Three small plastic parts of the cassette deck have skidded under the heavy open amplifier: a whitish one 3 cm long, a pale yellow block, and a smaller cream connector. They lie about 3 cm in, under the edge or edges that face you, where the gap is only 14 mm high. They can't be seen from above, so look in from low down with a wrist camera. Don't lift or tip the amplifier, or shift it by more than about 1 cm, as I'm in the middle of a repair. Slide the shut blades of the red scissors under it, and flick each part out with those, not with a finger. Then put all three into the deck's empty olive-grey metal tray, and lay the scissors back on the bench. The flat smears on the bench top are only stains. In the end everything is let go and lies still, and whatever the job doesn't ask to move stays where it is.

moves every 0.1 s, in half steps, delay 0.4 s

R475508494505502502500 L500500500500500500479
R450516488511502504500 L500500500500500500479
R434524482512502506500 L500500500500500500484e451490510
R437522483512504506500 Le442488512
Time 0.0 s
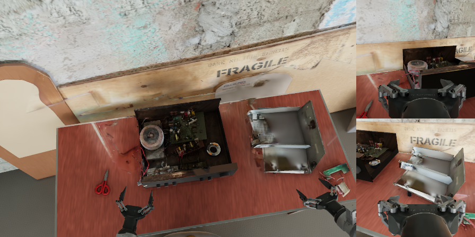C566 R624800315467558574591499541102e603768181 L457795311514525596599500486102e438742153

R434520482512504506500 L486516489502504499500
R434520482510502506500e447476459 L460528481505504496500
R435520484510502506500e462464456 L439540483496506500500
R435524480510502506500 L436538491490510502500
R433522481512504506500 L436528501483514506500e408466530
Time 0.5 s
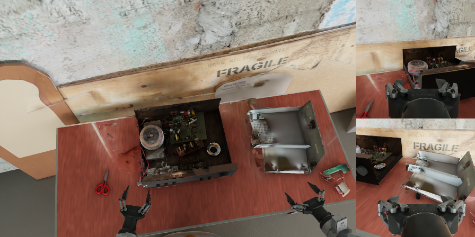C566 R612804313468550580592498539102e589770176 L456795311514524596599499485081e431741155

R437522483512504506500e466462465 L434530505475514508500e404462536
R435520484512502506500e485454463 L437522512473512508500
R432526477510500506500 L438520514470508512500
R435526480510504506500 L441522515470502512500
R438526481510504506500e485468478 L446518517470498512500
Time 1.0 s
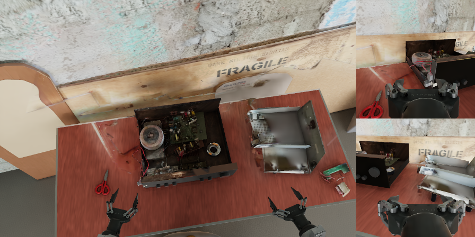C566 R597808309468539586594497535102e575765168 L443803308523532592597497477081e419735158

R439524483510504506500e505464478 L448524516472492511500
R434530478508500507500 L449520518474488510500
R433526481510502506500 L453526513475482508500
R438526481510504506500e494486492 L455524512477480508500
R442524481510504506500e513484490 L464526508481480507500e458500542
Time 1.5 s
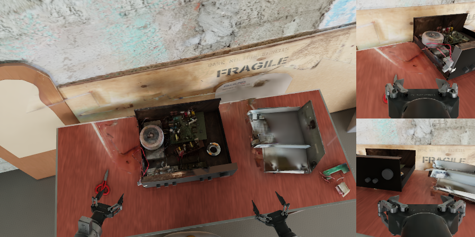C566 R581812306470528591595497532102e569757162 L428810309522558578597497476081e404731166

R447524481507500506500 L473520508487482506500e453488542
R458520487504500505500 L480522500489486505500
R477512493e530494497 L489514501493492503500
R482508495503502501500e547492496 L491510504495494503500e463474533
R476508491 L487512502495492503500e454462537
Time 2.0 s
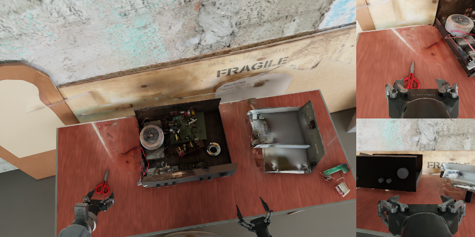C566 R566817302471517594595498530102e568753160 L416817310506574567600498494081e398734173

R475512490502498504500 L486514498494494505500
R484508494e537498503 L488514499494494505500
R487508495503502501500e550496503 L492510502495494504500e464470537
R484506494 L493508503497496504500e458458542
R483508492 L492510497495498504500
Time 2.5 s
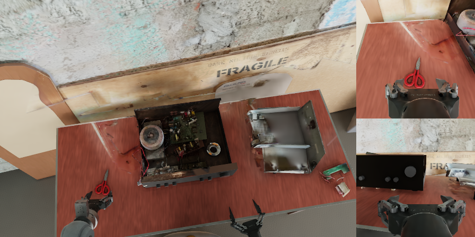C566 R560819300471514595596499529102e572752159 L413820310499578563600498504081e392731178

R488506494501500502500e541498507 L488510499495496504500
R489504496e555498509 L489508501495496504500e472474533
R488506494 L495506503e472474533
R492502497 L496504500
L496504500
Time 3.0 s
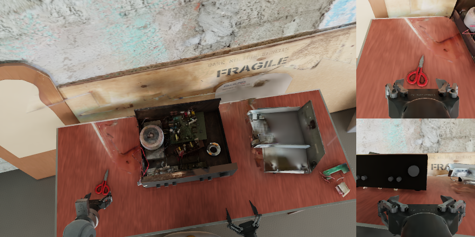C566 R557820300472511595596499528102e578752160 L411822309496579561600498509081e387727183

L496504500
L496504502
hold
hold
hold
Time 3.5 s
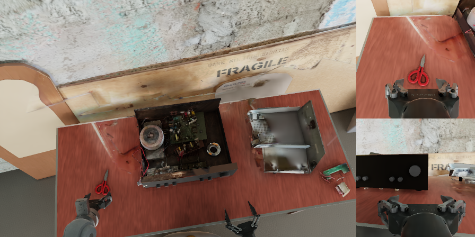C566 R556821299472511595596500528102e584752161 L410822309495580560599499510081e385725185

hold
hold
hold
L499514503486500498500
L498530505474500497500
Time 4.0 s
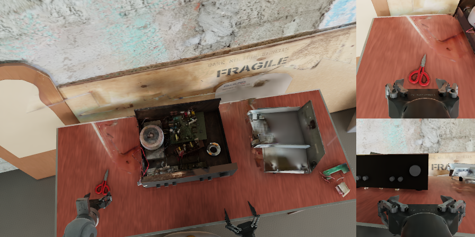C566 R556821299472511595596500528102e584752161 L410823309494580560600500510081e383724188

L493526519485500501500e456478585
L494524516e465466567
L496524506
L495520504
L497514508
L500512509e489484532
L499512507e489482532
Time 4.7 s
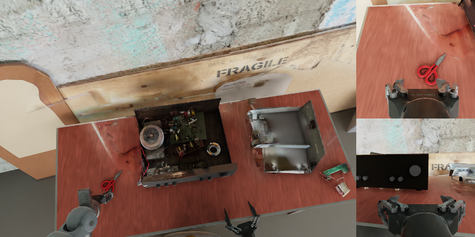C566 R556821299472511595596500528102e584752161 L410829312495586550599500510081e376721202

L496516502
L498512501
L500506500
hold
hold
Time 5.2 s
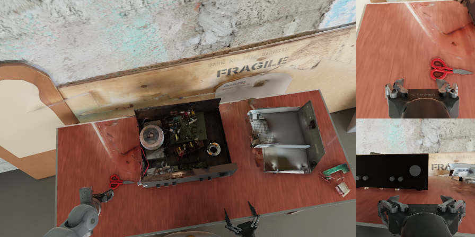C566 R556821299472511595596500528102e584752161 L410832314495586550599500511081e374719209

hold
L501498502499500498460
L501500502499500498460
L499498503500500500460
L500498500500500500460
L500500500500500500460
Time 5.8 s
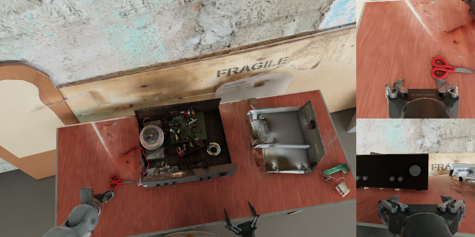C566 R556821299472511595596500528102e584752161 L410834313495587549599500510076e373718210

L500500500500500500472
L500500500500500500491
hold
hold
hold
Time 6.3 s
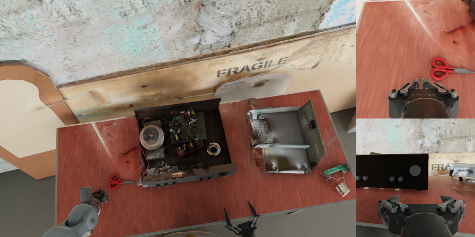C566 R556821299472511595596500528102e584752161 L409833314495587549599500511004e373718210

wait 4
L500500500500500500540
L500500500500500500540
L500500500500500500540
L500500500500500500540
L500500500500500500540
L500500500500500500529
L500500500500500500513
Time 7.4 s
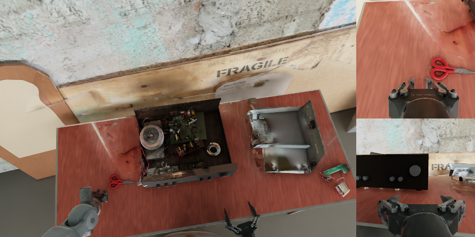C566 R556821299472511595596500528102e584752161 L409833314495587549599500511033e373718210

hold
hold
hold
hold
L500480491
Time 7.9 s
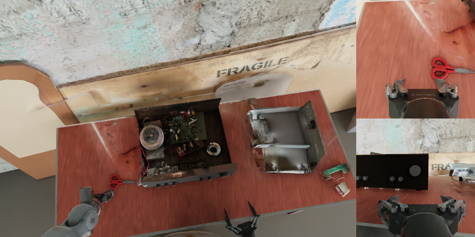C566 R556821299472511595596500528102e584752161 L409833314495587549599500511079e374719209

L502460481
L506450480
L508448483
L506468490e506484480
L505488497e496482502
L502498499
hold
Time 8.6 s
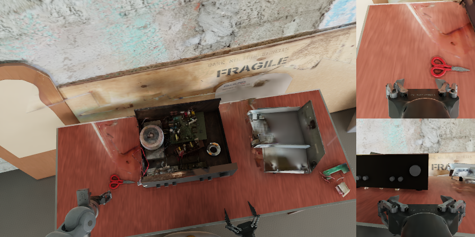C566 R556821299472511595596500528102e584752161 L409826310495587549599500511079e376720201

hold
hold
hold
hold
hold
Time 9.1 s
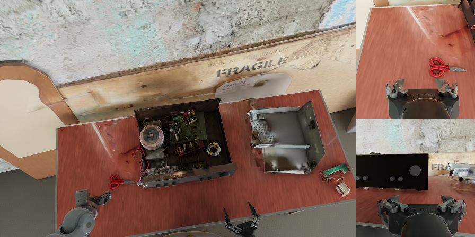C566 R556821299472511595596500528102e584752161 L410824309495587549599500511079e377717198

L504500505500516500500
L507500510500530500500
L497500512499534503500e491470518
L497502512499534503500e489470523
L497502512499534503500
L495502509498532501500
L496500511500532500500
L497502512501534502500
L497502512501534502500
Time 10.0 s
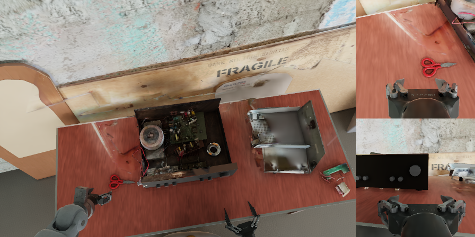C566 R556821299472511595596500528102e584752161 L413823312509587549598500482079e376713201

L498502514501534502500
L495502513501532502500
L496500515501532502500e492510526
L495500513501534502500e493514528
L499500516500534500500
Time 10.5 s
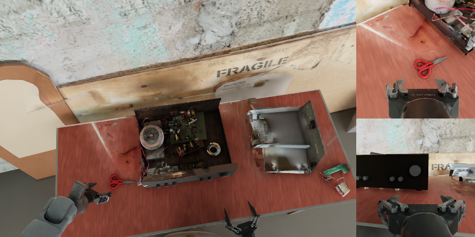C566 R556821299472511595596500528102e584752161 L415823314524587543588499452079e374711207

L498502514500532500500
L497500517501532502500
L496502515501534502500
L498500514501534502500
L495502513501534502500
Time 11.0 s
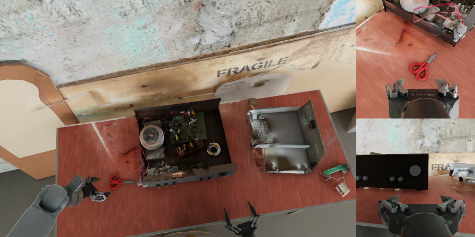C566 R556821299472511595596500528102e584752161 L417823317537587533568499427079e372711215

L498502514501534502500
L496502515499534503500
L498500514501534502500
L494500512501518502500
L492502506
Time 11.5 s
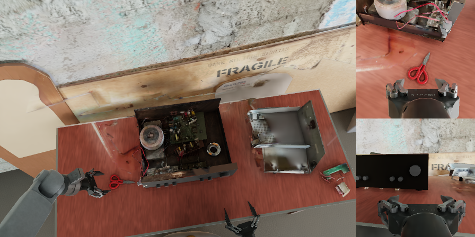C566 R556821299472511595596500528102e584752161 L419823320546587521541500409079e370710227

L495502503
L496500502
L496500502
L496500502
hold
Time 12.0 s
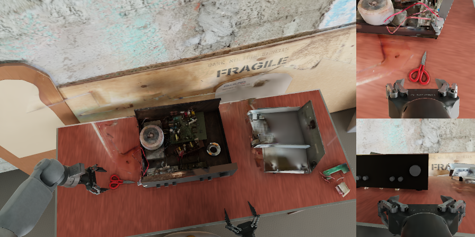C566 R556821299472511595596500528102e584752161 L419823322548587512524500403079e370710236

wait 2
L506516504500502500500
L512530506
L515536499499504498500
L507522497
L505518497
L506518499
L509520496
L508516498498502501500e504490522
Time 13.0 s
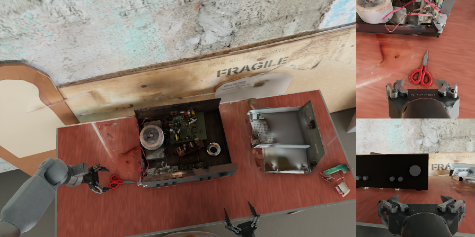C566 R556821299472511595596500528102e584752161 L421827323548587512522500403079e371709241

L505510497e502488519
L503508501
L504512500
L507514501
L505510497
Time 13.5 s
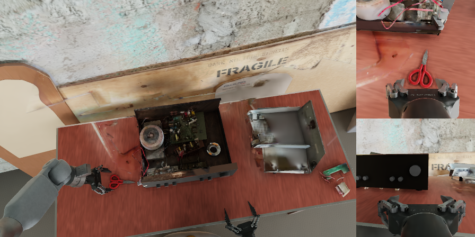C566 R556821299472511595596500528102e584752161 L422831323548587511522500402079e371709245

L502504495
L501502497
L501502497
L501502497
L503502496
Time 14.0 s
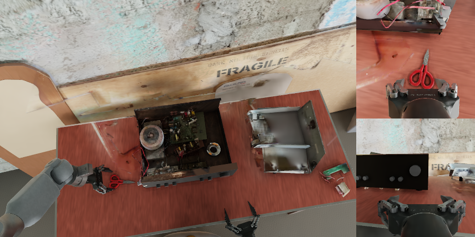C566 R556821299472511595596500528102e584752161 L423833324548587511521500402079e371708247

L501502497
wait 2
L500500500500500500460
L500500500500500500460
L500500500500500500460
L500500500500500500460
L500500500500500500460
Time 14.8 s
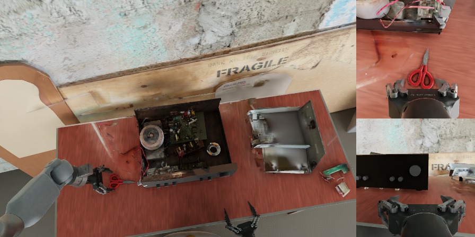C566 R556821299472511595596500528102e584752161 L423833323548587510522500402075e371708247

L500500500500500500460
hold
hold
hold
hold
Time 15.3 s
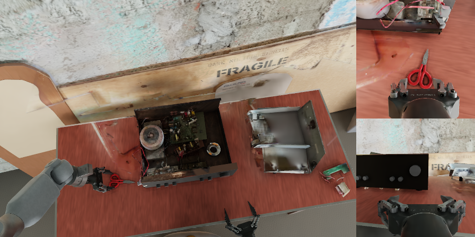C566 R556821299472511595596500528102e584752161 L423833323548587510522500402063e371708246

L503478488501502497490
L505456478501504497490
Re539498508 L512456464502508495490
Re548498513 L522464454503512492490
R495500498 L531476443502506490490
L538476449502502490490
R512500501502498499500 L548478451502498490490
R521498501502494499500e559494516 L551480458503492492490
R524500500500492500500e564492518 L557486462503488492490
